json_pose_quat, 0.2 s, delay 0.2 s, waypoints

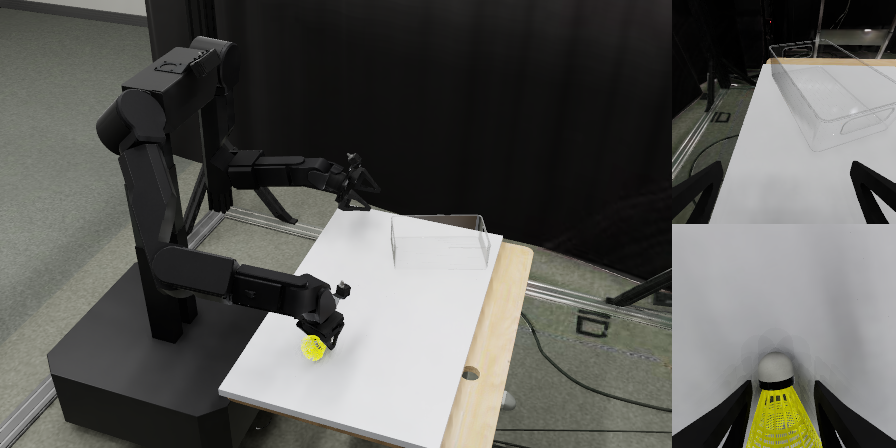R 499 -283 21, 9 16 -98, 94 -35 3, 47. L 449 234 94, 94 3 -35, 3 -100 1, 99. Camera 955 -1466 1218, -28 78 -56, 94 34 0
{"right": {"position": [0.499, -0.283, 0.021], "rotation": [0.038, -0.817, -0.569, -0.082], "gripper": 0.047}, "left": {"position": [0.449, 0.234, 0.094], "rotation": [0.007, -0.821, -0.016, -0.570], "gripper": 0.099}}

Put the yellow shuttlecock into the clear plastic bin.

{"right": {"position": [0.498, -0.278, 0.020], "rotation": [0.039, -0.815, -0.571, -0.085], "gripper": 0.038}, "left": {"position": [0.449, 0.234, 0.095]}}
